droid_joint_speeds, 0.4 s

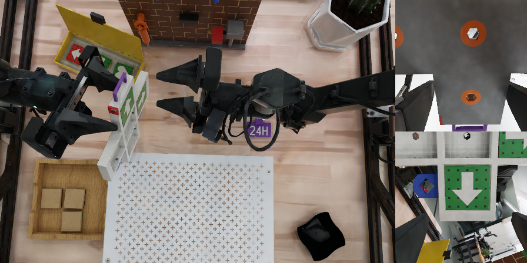R joints -2 107 47 64 2 -69, 29 52 226, 7 99 8, 35 -10 93, 75. L joints 5 59 24 39 15 157, -18 108 301, -19 -98 11, 90 -22 -37, 61. Camera -116 -12 742, 14 0 -99, 3 -100 0

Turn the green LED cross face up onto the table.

[-0.01, 0.18, 0.26, -0.07, -0.02, 0.00, 0.05, 0.00, 0.00, 0.00, 0.00, 0.00, 0.00, 0.75]
